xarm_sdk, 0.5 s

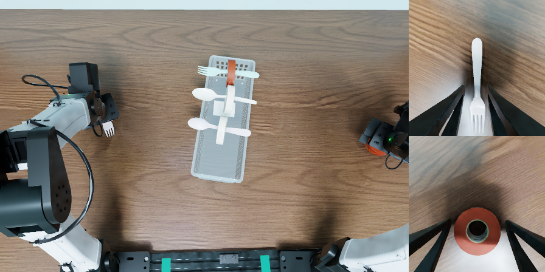R 320 -460 24, 44 -23 -87, -48 -88 0, 92. L 400 311 21, 37 17 -91, 39 -92 -2, 38. Camera 54 25 792, 34 0 -94, 0 -100 0
right.set_servo_cartesian([320.4, -460.2, 24.0, -179.8, -29.6, -28.5])
right.set_gripper_position(845)
left.set_servo_cartesian([400.5, 311.1, 21.3, -178.8, -23.9, 22.2])
left.set_gripper_position(351)

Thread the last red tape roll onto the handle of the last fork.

right.set_servo_cartesian([314.2, -454.2, 16.1, -180.0, -28.4, -28.4])
right.set_gripper_position(850)
left.set_servo_cartesian([403.3, 309.2, 16.8, -179.1, -23.5, 21.8])
left.set_gripper_position(354)
